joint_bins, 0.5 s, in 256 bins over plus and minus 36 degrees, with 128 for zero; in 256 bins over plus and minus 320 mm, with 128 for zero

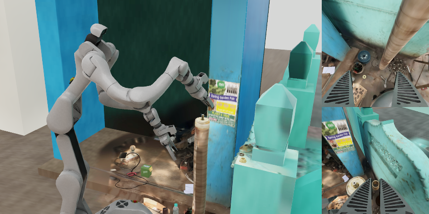R joints 3 -30 -38 -103 84 -78 -27, 650 27 1217, 51 47 -72, 68 -73 -1, 20. L joints 68 0 0 -103 0 55 -1, 442 235 772, 49 0 -87, 0 -100 -1, 119. Base. Camera 537 -1852 1885, -9 94 -34, 100 9 0

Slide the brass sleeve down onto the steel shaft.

138 148 94 130 158 151 89 31 128 128 128 128 128 128 128 253 128 128 128
